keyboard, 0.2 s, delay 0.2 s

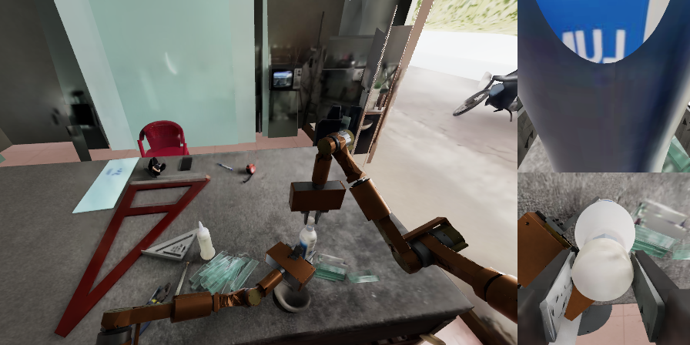R 178 545 489, 0 100 0, 100 0 6, 27. L 182 704 487, 70 18 69, 71 0 -71, 54. Base. Camera 785, 0 58 82, 100 0 0

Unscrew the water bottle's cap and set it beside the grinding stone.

R> d7 f3 s24 x7 L> z30
